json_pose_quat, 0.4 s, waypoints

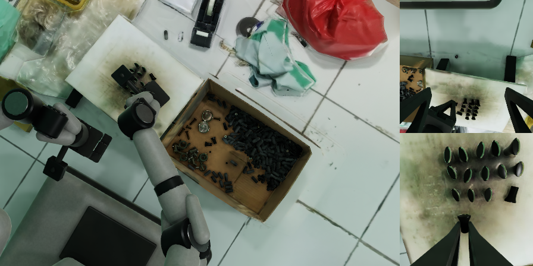R 458 116 146, 7 24 -97, 95 -30 0, 9. L 302 171 275, -2 -5 -100, 0 100 -5, 89. Camera 370 -105 1462, 6 4 -100, 49 -87 0
{"right": {"position": [0.458, 0.116, 0.146], "rotation": [0.075, -0.801, -0.585, -0.100], "gripper": 0.009}, "left": {"position": [0.302, 0.171, 0.275], "rotation": [0.011, -0.002, -1.000, 0.024], "gripper": 0.089}}

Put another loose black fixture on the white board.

{"right": {"position": [0.459, 0.124, 0.140], "rotation": [0.076, -0.795, -0.593, -0.103], "gripper": 0.000}}
